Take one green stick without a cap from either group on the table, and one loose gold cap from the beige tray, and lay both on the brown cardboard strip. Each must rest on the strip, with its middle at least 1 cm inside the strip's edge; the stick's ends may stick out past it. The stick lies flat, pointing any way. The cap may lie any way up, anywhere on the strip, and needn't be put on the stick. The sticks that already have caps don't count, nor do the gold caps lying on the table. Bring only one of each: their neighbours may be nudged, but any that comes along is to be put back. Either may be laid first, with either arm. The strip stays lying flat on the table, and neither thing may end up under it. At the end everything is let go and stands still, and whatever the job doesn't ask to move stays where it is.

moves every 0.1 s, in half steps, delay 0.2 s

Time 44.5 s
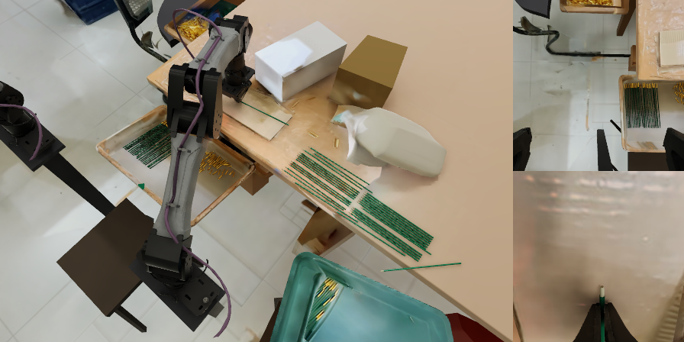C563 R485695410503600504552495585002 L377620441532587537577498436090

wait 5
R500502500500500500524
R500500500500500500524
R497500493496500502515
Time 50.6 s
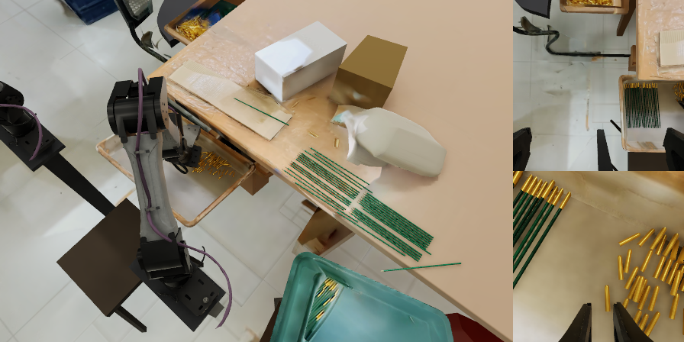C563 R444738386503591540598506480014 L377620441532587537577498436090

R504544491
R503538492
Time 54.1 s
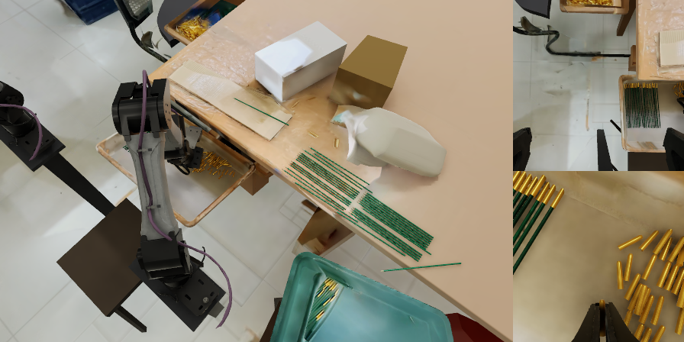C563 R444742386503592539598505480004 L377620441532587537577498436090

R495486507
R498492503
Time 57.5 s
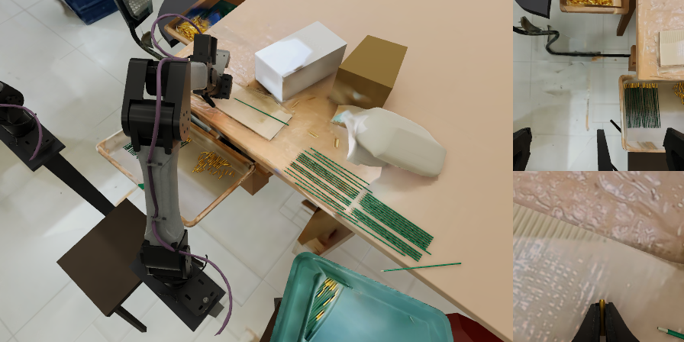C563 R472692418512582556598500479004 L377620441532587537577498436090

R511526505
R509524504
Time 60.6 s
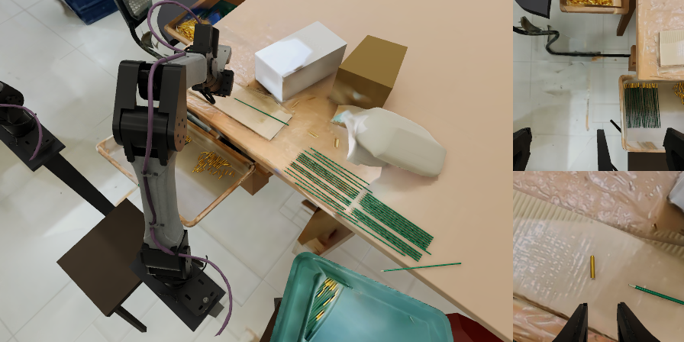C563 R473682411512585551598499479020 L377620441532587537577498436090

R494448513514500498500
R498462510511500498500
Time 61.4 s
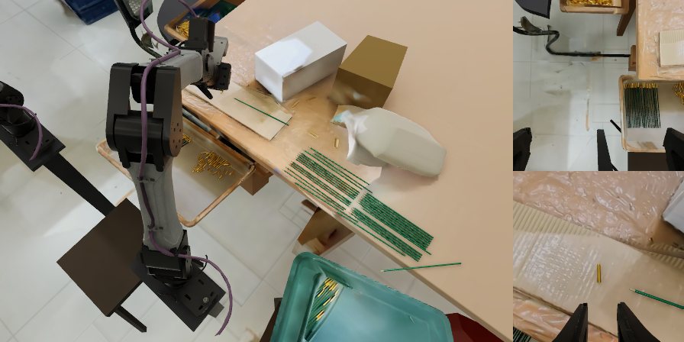C563 R472675412512582556598500480020 L377620441532587537577498436090

R503504500
R501504498
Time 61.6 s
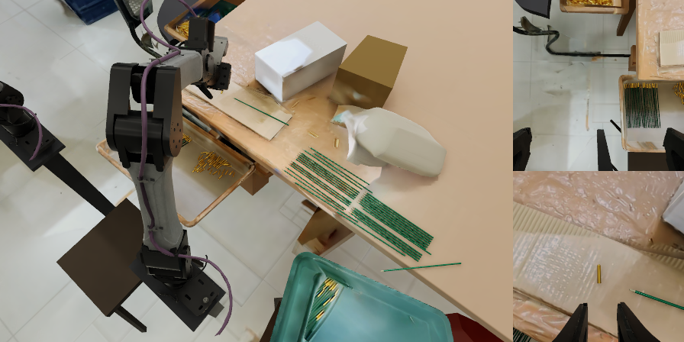C563 R472675412512582557598500480020 L377620441532587537577498436090

R500504500
R500504500
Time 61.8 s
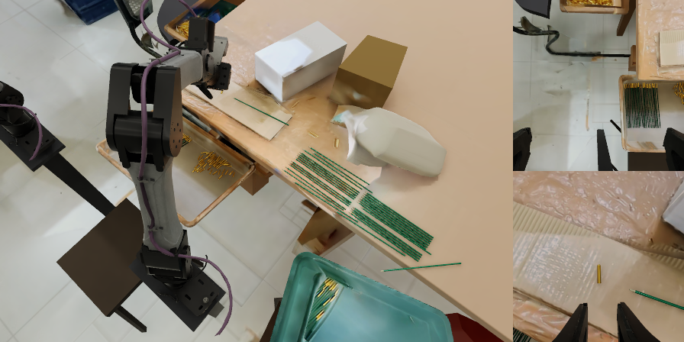C563 R472675412512582557598500480020 L377620441532587537577498436090

hold
hold
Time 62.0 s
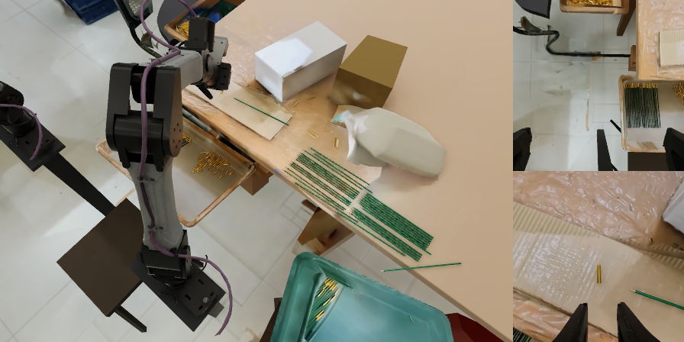C563 R472675412512582557598500480020 L377620441532587537577498436090

hold
hold
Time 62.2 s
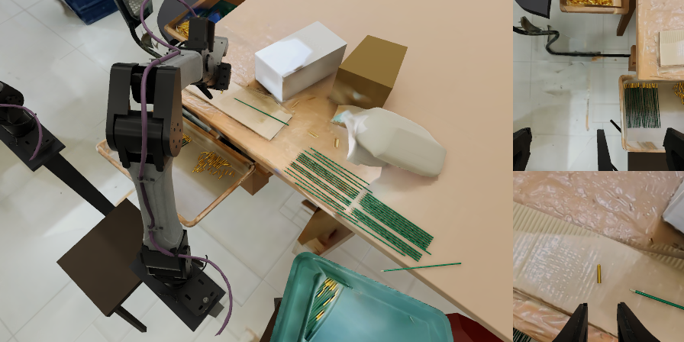C563 R472675412512582557598500480020 L377620441532587537577498436090

hold
hold
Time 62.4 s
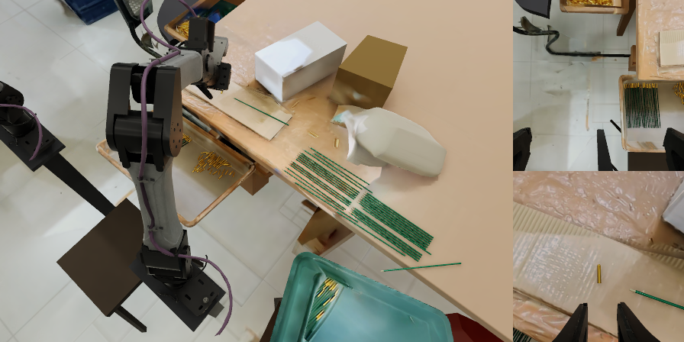C563 R472675412512582557598500480020 L377620441532587537577498436090

hold
hold
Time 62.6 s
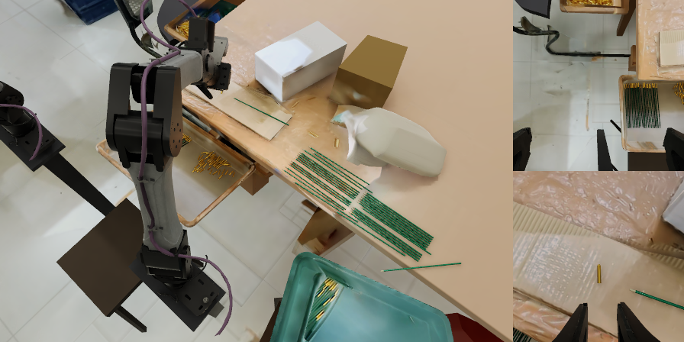C563 R472675412512582557598500480020 L377620441532587537577498436090

done
